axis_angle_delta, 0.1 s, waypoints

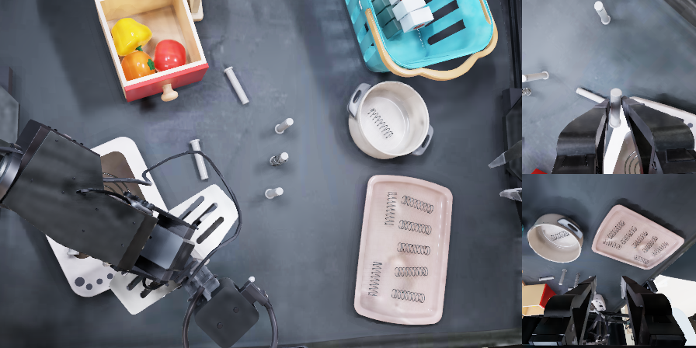R -71 -239 175, -14 45 -88, -96 -29 0, 32. L -154 145 109, -14 -37 -92, -68 71 -18, 10. Camera -120 202 715, 10 -22 -97, -3 -97 22

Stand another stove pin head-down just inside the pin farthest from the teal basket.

right position: 0.0 0.0 0.0; rotation: -0.51 -0.75 0.42 0.2; gripper: 3.2
left position: -0.8 -4.0 0.5; rotation: -0.66 0.64 0.39 21.4; gripper: 0.0
